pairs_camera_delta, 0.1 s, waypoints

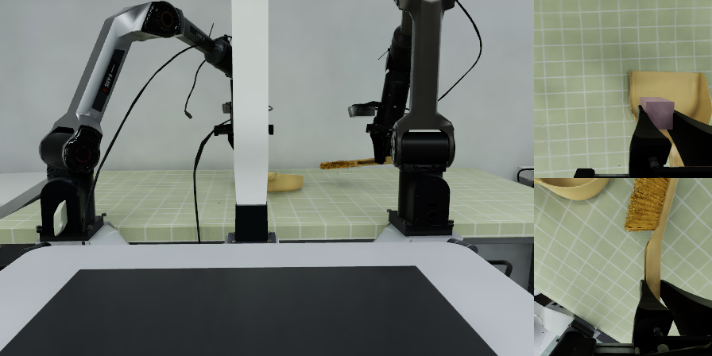R 274 -47 1086, -11 96 25, 76 -8 65, 22. L -55 -57 1158, 1 86 51, 100 -2 1, 27. Camera 246, 0 -98 -19

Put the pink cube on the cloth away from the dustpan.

R: position x=-17 y=-1 z=+0 rotation rx=-0.1 ry=+0.1 rz=-0.1 grip=-5 | L: position x=-77 y=+3 z=-8 rotation rx=-2.3 ry=+1.0 rz=+2.3 grip=-5
